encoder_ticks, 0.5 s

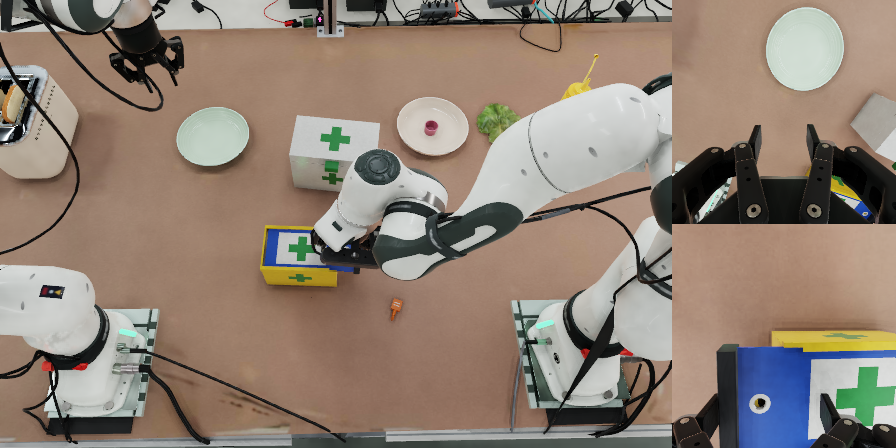R joints 61 9 9 -137 -1 155 -106, 172 -14 114, 1 15 -99, 6 99 16, 84. L joints -2 -11 -16 -123 -3 113 -37, 468 355 329, 0 0 -100, 33 -94 0, 49. Camera -231 7 1070, 44 -1 -90, -3 -100 0
2746,2151,2153,485,2036,3811,845,84,2022,1923,1865,649,2011,3331,1631,49

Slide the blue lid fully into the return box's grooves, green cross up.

2749,2168,2155,508,2030,3805,854,84,2022,1923,1865,649,2011,3331,1631,50
